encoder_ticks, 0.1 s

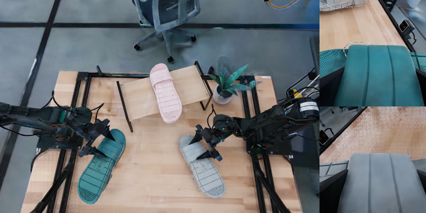R joints -3 85 12 44 -32 4, -68 -139 75, -48 78 -40, 87 38 -31, 71. L joints -1 30 22 -25 25 -6, -85 234 157, -45 -73 -52, -89 33 32, 71. Camera -298 13 1031, 42 1 -91, 3 -100 0
2015,3014,2188,2550,1681,2088,71,2040,2394,2296,1759,2335,1984,71

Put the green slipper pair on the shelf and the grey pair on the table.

2011,3025,2189,2590,1742,2122,49,1969,2327,2370,1663,2234,1910,50
